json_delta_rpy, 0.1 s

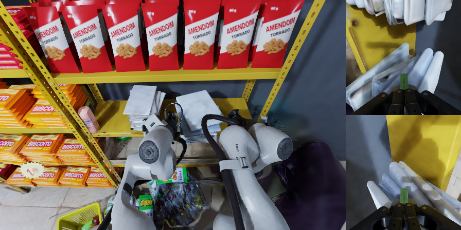R 455 -327 108, 83 18 -54, -55 5 -83, 0. L 469 -80 108, 79 -30 -54, 56 -5 83, 0. Camera -62 -47 752, 66 -3 -75, -8 -100 -3

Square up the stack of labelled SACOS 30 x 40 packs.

{"right": {"position": {"x": 14.4, "y": 4.7, "z": 9.3}, "rotation": {"roll": 1.6, "pitch": -0.7, "yaw": 2.5}}, "left": {"position": {"x": -4.9, "y": -6.4, "z": 8.6}, "rotation": {"roll": 0.0, "pitch": -0.4, "yaw": 0.2}}}
